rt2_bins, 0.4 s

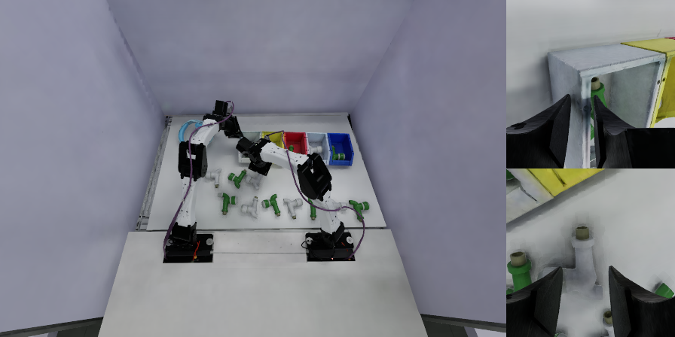R 327 -12 68, 37 -21 -90, -46 -89 1, 45. L 551 95 79, 45 -49 -74, -3 -84 54, 22. Camera -197 32 965, 52 -1 -86, -1 -100 0

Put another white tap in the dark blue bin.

0 127 128 112 129 128 127 134 128 128 128 128 128 128 249
